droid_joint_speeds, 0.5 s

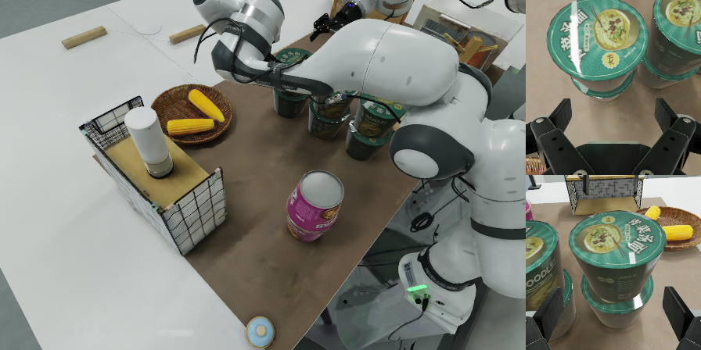R joints 0 45 36 -75 52 135 -96, 685 129 218, 4 91 -40, 100 -6 -3, 88. L joints 19 39 -19 -61 -26 85 104, 691 344 221, -11 -61 -79, -99 15 2, 88. Camera 250 923 755, 34 -44 -83, -72 -69 7

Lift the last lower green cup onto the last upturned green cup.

[0.00, 0.00, 0.00, 0.00, 0.00, 0.00, 0.00, 0.00, 0.00, 0.00, 0.00, 0.00, 0.00, 0.00, 0.00, 0.00]
